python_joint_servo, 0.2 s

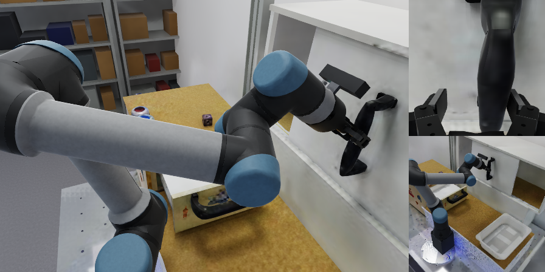R joints -206 -110 120 -150 -70 -16, 528 -13 430, 79 0 -61, -1 -100 0, 58. Camera 40 -358 768, 30 77 -57, 93 -37 0
arm.servo_j([-3.591, -1.920, 2.098, -2.610, -1.225, -0.281])
arm.gripper.move(0.058)

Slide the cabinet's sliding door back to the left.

arm.servo_j([-3.519, -1.917, 2.104, -2.630, -1.278, -0.231])
